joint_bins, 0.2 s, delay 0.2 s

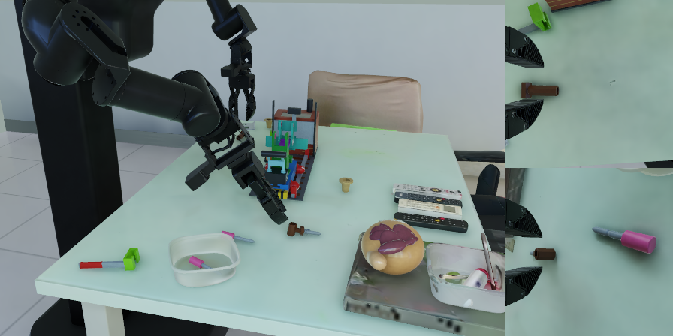R joints -39 -51 76 -101 98 -24 37, 437 -172 58, 53 16 -83, -30 96 -1, 37. L joints -57 104 -113 -120 -10 14 -33, 143 478 93, 0 -2 -100, -100 10 0, 41. Camera 648 -1114 556, -26 89 -37, 96 28 0

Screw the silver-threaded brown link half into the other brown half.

128 128 128 128 128 128 128 91 129 125 126 132 128 127 131 99
